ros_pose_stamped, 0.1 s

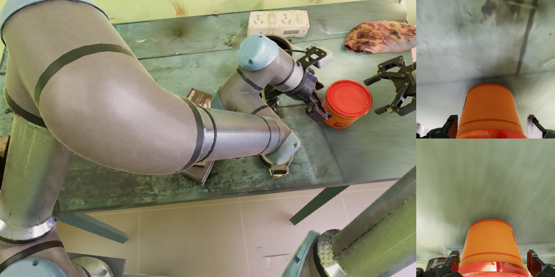R 544 -367 79, -12 69 -71, -98 -18 0, 87. L 524 -248 75, 12 -69 -71, 98 17 0, 88. Camera 62 -8 760, 43 8 -90, 11 -99 -4
right_pose: {position: {x: 0.5443, y: -0.3668, z: 0.0794}, orientation: {x: -0.709, y: 0.593, z: 0.291, w: 0.246}}
right_gripper: {position: 0.0873}
left_pose: {position: {x: 0.5243, y: -0.2480, z: 0.0754}, orientation: {x: 0.594, y: 0.708, z: -0.246, w: 0.292}}
left_gripper: {position: 0.0876}

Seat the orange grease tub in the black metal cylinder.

right_pose: {position: {x: 0.5421, y: -0.3543, z: 0.0675}, orientation: {x: -0.709, y: 0.593, z: 0.292, w: 0.246}}
right_gripper: {position: 0.0872}
left_pose: {position: {x: 0.5264, y: -0.2596, z: 0.0644}, orientation: {x: 0.593, y: 0.709, z: -0.245, w: 0.292}}
